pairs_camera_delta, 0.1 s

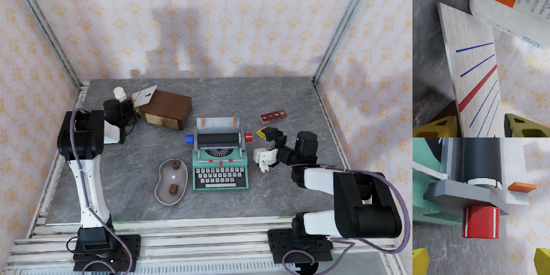R 190 18 896, -67 -36 65, -1 -87 -50, 74. L -310 -141 1074, 15 -58 80, -33 -80 -51, 29. Camera 866, 1 -56 -83

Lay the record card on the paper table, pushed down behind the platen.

R: position x=+0 y=+0 z=+0 rotation rx=+0.0 ry=+0.1 rz=+0.0 grip=+1 | L: position x=+0 y=+1 z=+2 rotation rx=-0.4 ry=+0.0 rz=+0.1 grip=-1
